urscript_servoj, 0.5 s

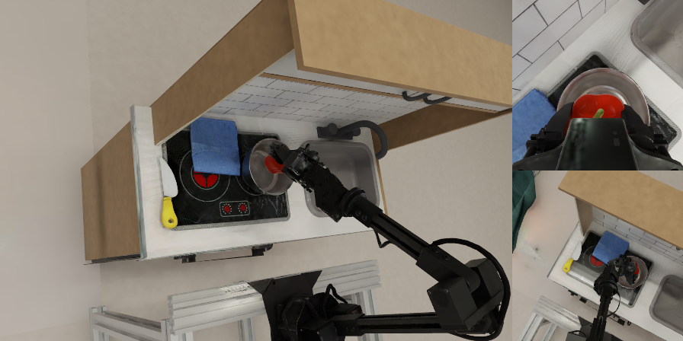R joints 13 7 41 -48 33 97, 299 5 92, 38 -33 -86, -70 -72 -3, 44. Camera 146 500 700, 18 -57 -80, -11 -82 56
servoj([0.2204, 0.1189, 0.7134, -0.8419, 0.5690, 1.6843])
rq_move(53)

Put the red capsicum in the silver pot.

servoj([0.2138, 0.2194, 0.7375, -0.9759, 0.4990, 1.8353])
rq_move(84)
